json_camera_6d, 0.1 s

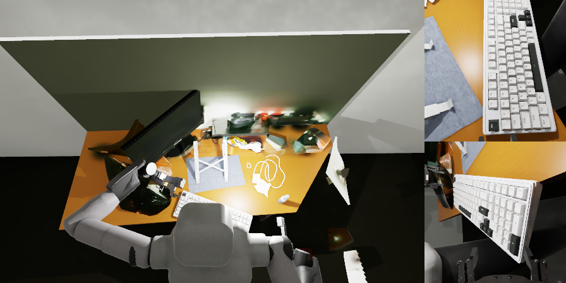R 188 481 1093, -76 -8 65, 56 44 70, 70. L -183 273 1184, 47 55 69, -34 83 -44, 40. Camera 1258, 1 -46 -89
{"right": {"position": [0.188, 0.481, 1.093], "rotation": [0.339, -0.896, 0.287, 0.560, 0.437, 0.703], "gripper": 0.070}, "left": {"position": [-0.183, 0.273, 1.184], "rotation": [0.813, 0.026, -0.582, -0.339, 0.833, -0.437], "gripper": 0.040}}

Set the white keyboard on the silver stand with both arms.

{"right": {"position": [0.186, 0.482, 1.097], "rotation": [0.340, -0.896, 0.286, 0.561, 0.437, 0.703], "gripper": 0.070}, "left": {"position": [-0.182, 0.279, 1.194], "rotation": [0.846, 0.068, -0.529, -0.341, 0.832, -0.437], "gripper": 0.000}}
